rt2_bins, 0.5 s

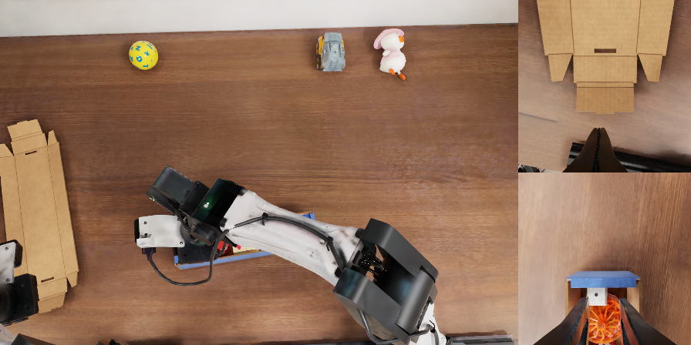R 216 165 82, -5 41 -91, 99 13 0, 23. L 119 431 91, 10 3 -99, 26 -97 0, 0. Camera 33 30 896, 37 -1 -93, -3 -100 0

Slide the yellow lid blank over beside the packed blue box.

0 133 125 142 129 128 127 126 128 128 128 128 128 128 148
